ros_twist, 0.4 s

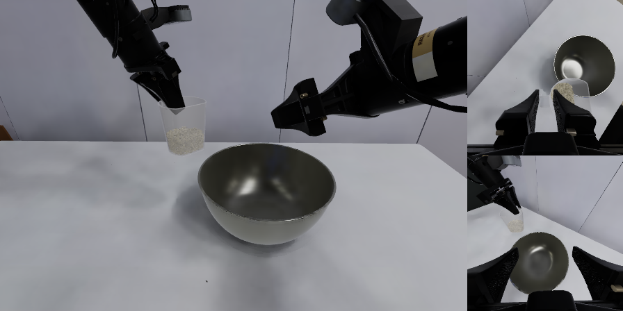R 339 -100 214, 69 52 -51, 61 -79 3, 100. L 421 97 192, 22 -35 -91, -79 -62 4, 24. Camera 13 -3 327, 87 0 -50, 1 -100 1

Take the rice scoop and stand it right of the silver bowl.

right_twist: {linear: {x: -0.067, y: 0.029, z: 0.000}, angular: {x: 0.12, y: -0.05, z: 0.76}}
right_gripper: {position: 0.100}
left_twist: {linear: {x: -0.100, y: -0.164, z: 0.015}, angular: {x: 0.01, y: -0.01, z: -0.10}}
left_gripper: {position: 0.000}
